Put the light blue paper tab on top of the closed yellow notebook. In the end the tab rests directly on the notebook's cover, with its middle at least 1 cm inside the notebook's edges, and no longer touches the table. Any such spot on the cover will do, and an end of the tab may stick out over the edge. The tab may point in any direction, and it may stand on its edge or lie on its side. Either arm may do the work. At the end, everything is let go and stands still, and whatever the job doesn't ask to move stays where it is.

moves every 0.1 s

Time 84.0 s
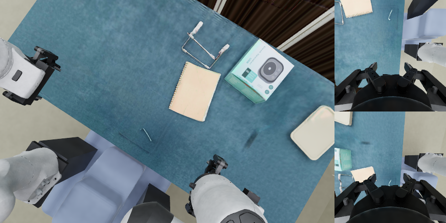C586 R522647216502600499450500414085e460561116 L416647280500600498448498415085e353562181

R490508507500502500500
R480517514500505500500
R464533525500509500500
R452547533500511501500
R445560536500513501500
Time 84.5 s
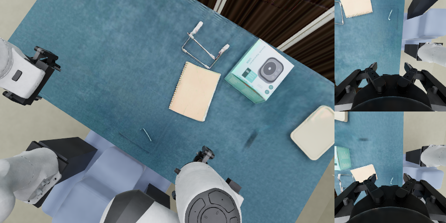C586 R512653223502600500443501418085e460560120 L416647280500600498448498415085e353562181

R444566537500515501500
R447571535500516502500
R449573534500517502500
R453576532499517503500
R455579530499517503500
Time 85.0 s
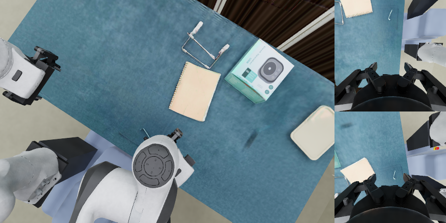C586 R494677236503600501428503430085e466555136 L416647280500600498448498415085e353562181

R459579527499516503500
R462578524499516503500
R471566519499513503500
R480554516499512502500
R489535513499508502500
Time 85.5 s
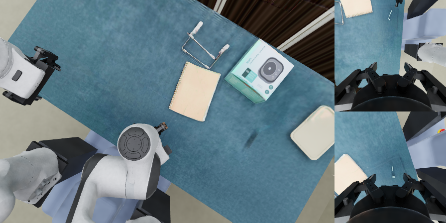C586 R482700242501600500417501444085e476555160 L416647280500600498448498415085e353562181

R495520510500505502500
R498510508
R499505506
R499503504
R499503503
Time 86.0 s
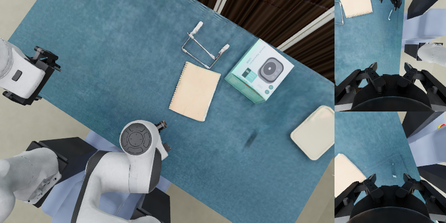C586 R481703244500600500416500446085e479556166 L416647280500600498448498415085e353562181

R499504502
R500504501
R500503500
hold
hold
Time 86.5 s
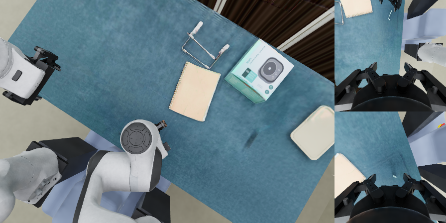C586 R481704244500600500416500447085e480557167 L416647280500600498448498415085e353562181

hold
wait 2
R496507498
R491514496
R489525495
R489534494499499500500
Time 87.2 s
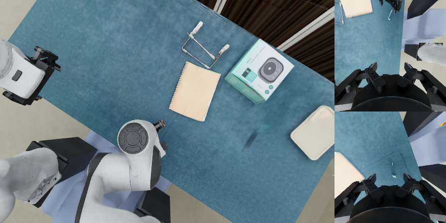C586 R480706245501600501416501446085e481557169 L416647280500600498448498415085e353562181

R492535494
R495533495
R498526497
R499519500
R499511502
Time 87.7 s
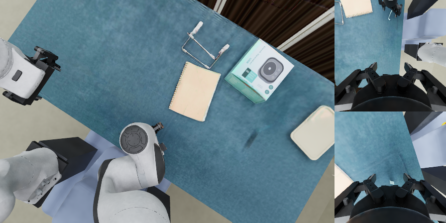C586 R478716243500600500416500445085e487561179 L416646280500600498448498415085e353562181

R499506502
R499502502500500500460
R500501502500500500460
R500501501500500500460
R500501501500500500460
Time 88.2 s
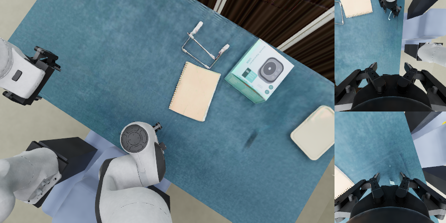C586 R478718243500600500416500445057e487562181 L416646280500600498448498415085e353562181

R500501500500500500460
R500501500500500500460
R500500500500500500460
R500500500500500500469
R500500500500500500478
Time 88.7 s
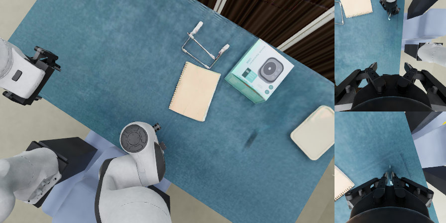C586 R478718243500600500416500445007e487562181 L416646280500600498448498415085e353562181

R500500500500500500488
hold
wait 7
R500492500
R500484500
R502473502
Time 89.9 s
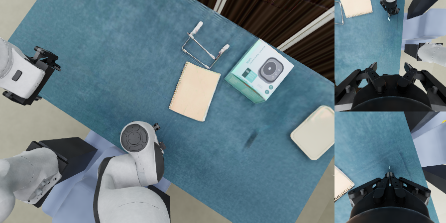C586 R477717244499600500416499446002e486562180 L416646280500600498448498415085e353562181

R506463502
R512462501
R515464500499498497499
R513475497499498497499
R510485494498499498499
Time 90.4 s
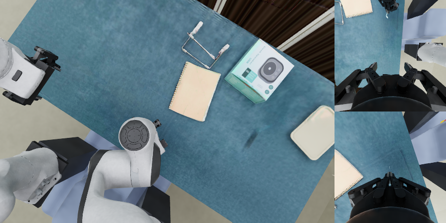C586 R479707247499600502416500446002e482558172 L416646280500600498448498415085e353562181

R507492492
R505496492
R505496492
R505496492
R505496494
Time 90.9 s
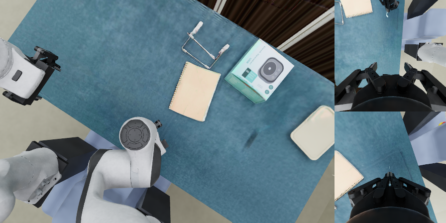C586 R479706246499600500416499446002e482558171 L416646280500600498448498415085e353562181

R504496496
R502498497
R500499497
R499500497
R500501498
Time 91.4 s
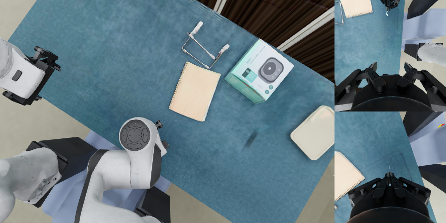C586 R480705245500600499416500446002e481557169 L416646280500600498448498415085e353562181

hold
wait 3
R511495510
R522489519
R542485535
R556482549
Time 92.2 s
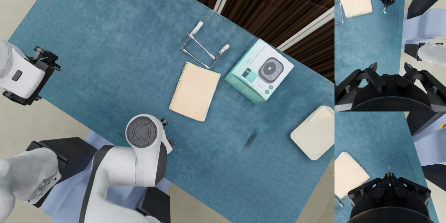C586 R487702249500600500416501446002e483557169 L416646280500600498448498415085e353562181

R566488558
R570496563
R569513564
R568527564
R555540555498498501499
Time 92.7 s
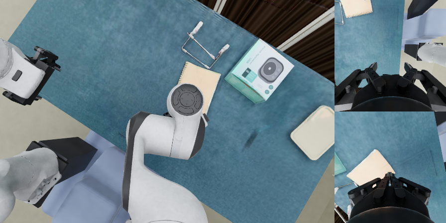C586 R512698269501600502416502447002e493562178 L416646280500600498448498415085e353562181

R544549546498498501499
R528548533
R517544524
R510534519
R506526515
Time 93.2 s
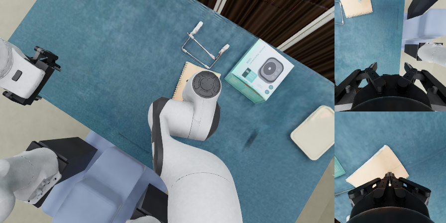C586 R520710276498600500416498446002e503571190 L416646280500600498448498415085e353562181

R505518513
R505512511
R505509511
R505508510
R504508509
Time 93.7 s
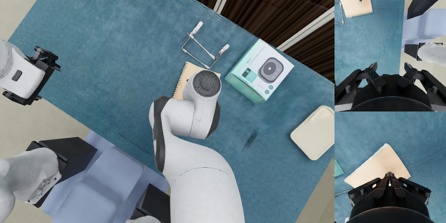C586 R520713277498600500416498446002e504573191 L416646280500600498448498415085e353562181

R504509509
R503508508
R502507506
R501504504
hold
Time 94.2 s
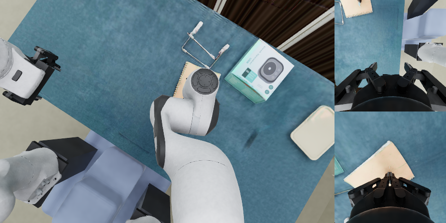C586 R521715279500600500417500445002e505575194 L416646280500600498448498415085e353562181

hold
R500498499
R500498498
R500498498
R500498498
R500498498
R500498498
R500498498
R500498498
R500497498499500500514
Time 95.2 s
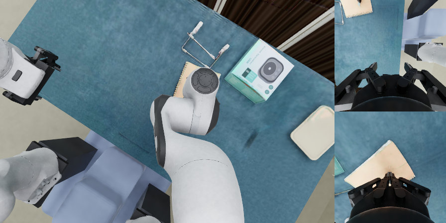C586 R521715279500600500416500445002e505575194 L416646280500600498448498415085e353562181

R500497498499500500505
R500497498499500500517
R499497497499500500509
R499496497499500500540
R499495497499500500540
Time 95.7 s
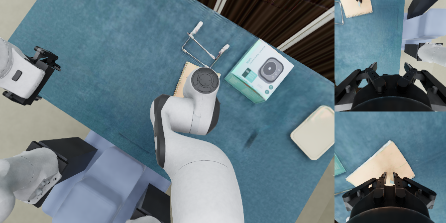C586 R522714280500600500416501445025e504574193 L416646280500600498448498415085e353562181

R497480496499500500540
R495466495499500501540
R487452491500500501540
R480444487500500502537
R477450483500500502528
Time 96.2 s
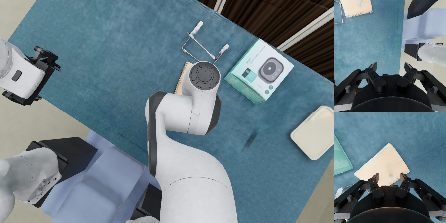C586 R520704280502600500416501446066e501570189 L416646280500600498448498415085e353562181

R478460481500499502519
R484477484500499502509
R490491487
R495500491499499503500
R496503494499499503500
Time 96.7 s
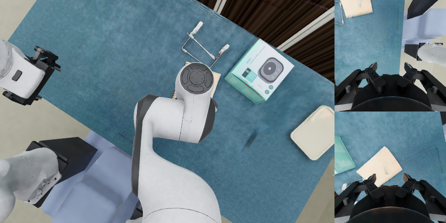C586 R516693276503600500416503446085e494563181 L416646280500600498448498415085e353562181

R497503497500499503500
R496502498500499503500
R497502499500499503500
R498501500
hold
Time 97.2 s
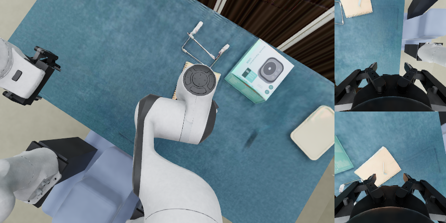C586 R515693275500600500416500446085e495563180 L416646280500600498448498415085e353562181

hold
hold
hold
hold
hold
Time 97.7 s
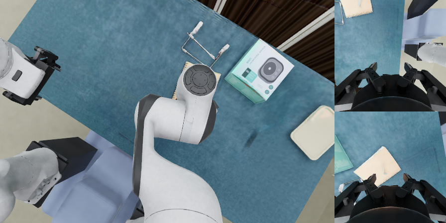C586 R515693275500600500416500445085e495563180 L416646280500600498448498415085e353562181

hold
hold
hold
hold
hold
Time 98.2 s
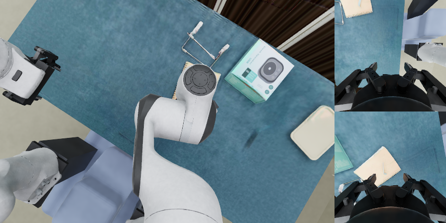C586 R515693275500600500416500445085e495563180 L416646280500600498448498415085e353562181

hold
hold
hold
hold
hold
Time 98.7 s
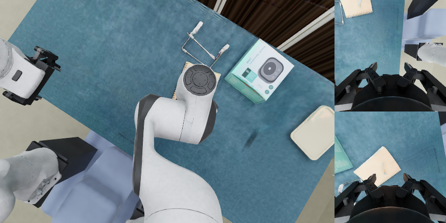C586 R515694275500600500416500445085e495563180 L416646280500600498448498415085e353562181

done
